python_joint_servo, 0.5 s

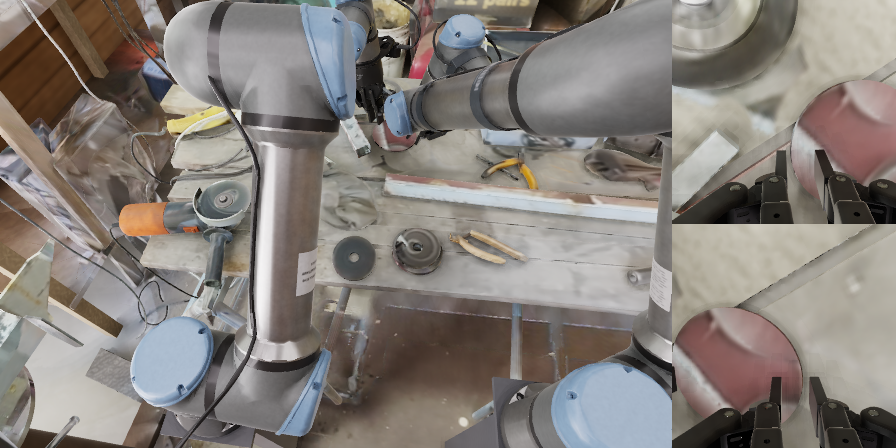R joints -61 -123 -99 -37 96 58, 637 -47 31, 12 19 -97, -48 -85 -22, 21. L joints -93 -133 -75 -68 79 26, 697 54 31, -11 -19 -97, -49 -84 22, 21. Camera -114 9 764, 54 12 -83, 13 -99 -6
right.servo_j([-1.069, -2.144, -1.728, -0.642, 1.684, 1.019])
right.gripper.move(0.021)
left.servo_j([-1.627, -2.321, -1.304, -1.184, 1.372, 0.462])
left.gripper.move(0.021)

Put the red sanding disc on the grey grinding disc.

right.servo_j([-1.067, -2.158, -1.725, -0.630, 1.683, 1.022])
left.servo_j([-1.630, -2.326, -1.316, -1.167, 1.370, 0.457])
